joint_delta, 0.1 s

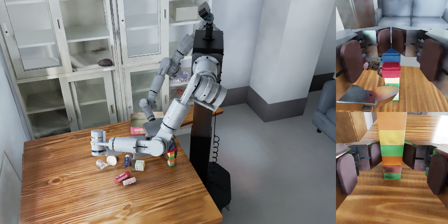R joints -53 111 143 20 -5 56 -134, 174 314 57, -52 77 -36, 84 54 -5, 35. L joints -116 -71 109 -63 -91 134 112, 172 313 180, -80 -56 -21, -56 82 -4, 15. Torso joints 362. Base. Camera 9 1723 1367, 11 -82 -56, -99 -13 0

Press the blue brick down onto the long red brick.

R500500500500500500500499 L500500500502501500501499 B500500500
